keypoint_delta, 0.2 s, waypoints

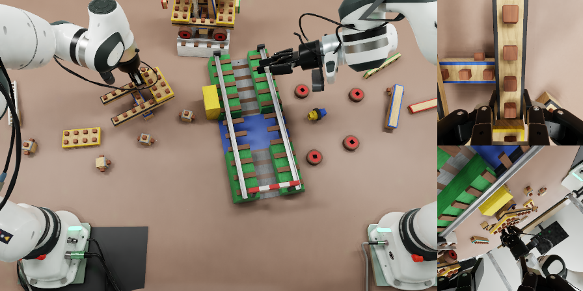R 121 816 559, -93 36 0, -22 -54 -81, 50. L -288 968 597, 1 100 -2, -50 2 86, 32. Camera 1035, -1 94 35, 100 1 0

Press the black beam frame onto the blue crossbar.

R500500500501502504499497496 L503510501512499476481501531
